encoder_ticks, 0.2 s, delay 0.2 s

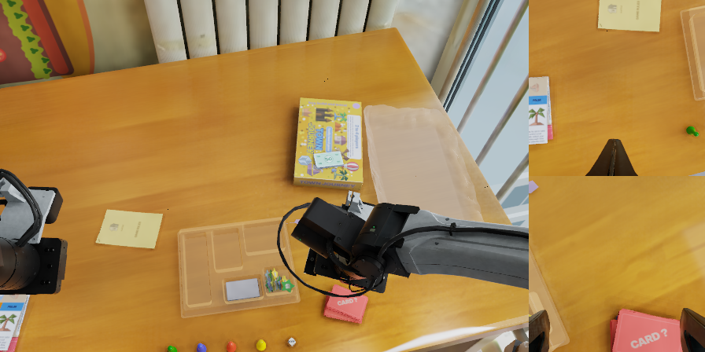R joints 45 92 58 -45 17 72, 257 -124 75, 34 -7 -94, -46 -88 -11, 80. L joints 3 78 79 -70 7 17, 295 304 221, 35 -9 -93, -27 -96 0, 0. Camera -34 85 835, 54 -14 -83, -25 -97 0
2561,3091,2713,1537,2240,2863,80,2079,2940,2946,1247,2122,2244,0

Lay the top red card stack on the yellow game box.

2682,3054,2664,1527,2326,3094,81,2079,2940,2946,1247,2122,2244,0
